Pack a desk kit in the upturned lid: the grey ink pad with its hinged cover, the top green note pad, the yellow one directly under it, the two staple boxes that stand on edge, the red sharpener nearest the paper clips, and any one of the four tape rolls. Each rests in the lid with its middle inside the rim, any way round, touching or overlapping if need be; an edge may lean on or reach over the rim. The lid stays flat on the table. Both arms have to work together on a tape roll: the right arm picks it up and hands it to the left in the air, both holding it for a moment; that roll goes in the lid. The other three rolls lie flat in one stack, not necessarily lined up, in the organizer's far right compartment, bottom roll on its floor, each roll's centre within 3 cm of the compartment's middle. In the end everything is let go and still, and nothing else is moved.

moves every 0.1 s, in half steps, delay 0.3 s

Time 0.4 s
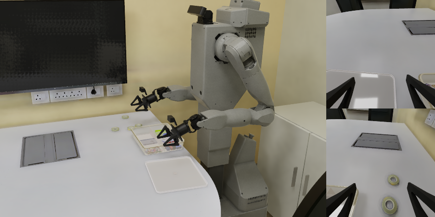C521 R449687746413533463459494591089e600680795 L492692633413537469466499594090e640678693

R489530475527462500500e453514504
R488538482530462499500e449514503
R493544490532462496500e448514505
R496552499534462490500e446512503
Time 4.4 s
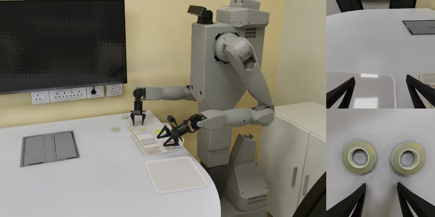C521 R455726765498597474400499505046e559684809 L492692633413537469466499594090e640678693

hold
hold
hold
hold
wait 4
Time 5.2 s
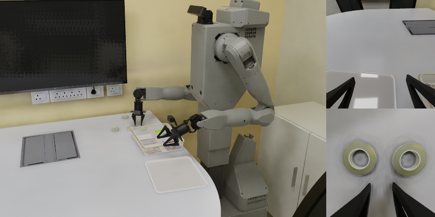C521 R455726765498597474400500505038e559684810 L492692633413537469466499594090e640678693

R509476484
R520450468
R523450460499500502512e494490533
R519470467499500502512e490486542
R516488484503498500507
R506494499
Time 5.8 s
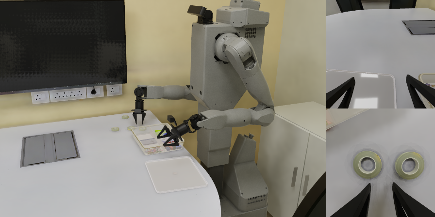C521 R458721760498596473400500506040e559684811 L492692633413537469466499594090e640678693

R504500491502500501518e490490527
R508506486500500500518e488488534
R507506493502500501511
R496504502
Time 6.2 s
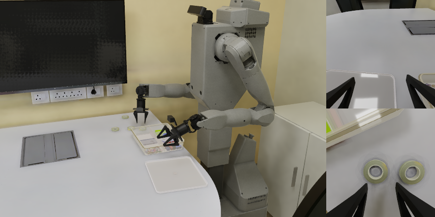C521 R461719756498596474400500506053e558682816 L492692633413537469466499594090e640678693

R505506493e495494514
R507506490e493492517
R507506493
hold
